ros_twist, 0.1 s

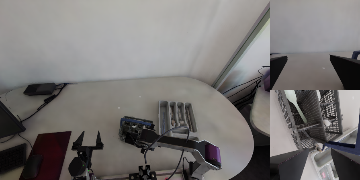R 210 -61 166, 48 -25 -84, 71 -45 54, 44. L 236 284 224, 100 -6 3, -6 -100 -2, 87. Camera -56 38 906, 66 -4 -75, -8 -100 -2

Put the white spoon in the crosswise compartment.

right_twist: {linear: {x: 0.060, y: 0.130, z: 0.000}, angular: {x: -0.11, y: -0.15, z: 0.27}}
right_gripper: {position: 0.045}
left_twist: {linear: {x: 0.000, y: 0.000, z: 0.000}, angular: {x: 0.00, y: 0.00, z: 0.00}}
left_gripper: {position: 0.087}
